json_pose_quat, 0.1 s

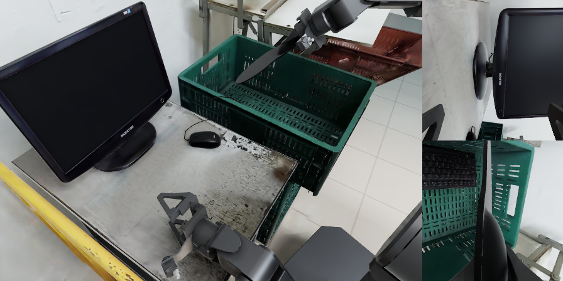R 533 -149 265, 65 24 -72, 67 27 69, 18. L 385 390 113, 96 24 -17, 16 4 99, 99. Camera 101 502 677, 51 -43 -75, -64 -77 0
{"right": {"position": [0.533, -0.149, 0.265], "rotation": [0.216, 0.524, 0.766, 0.304], "gripper": 0.018}, "left": {"position": [0.385, 0.390, 0.113], "rotation": [0.397, 0.471, 0.602, 0.508], "gripper": 0.099}}

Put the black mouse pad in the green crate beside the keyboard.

{"right": {"position": [0.550, -0.176, 0.249], "rotation": [0.209, 0.537, 0.764, 0.291], "gripper": 0.000}, "left": {"position": [0.386, 0.390, 0.112], "gripper": 0.100}}
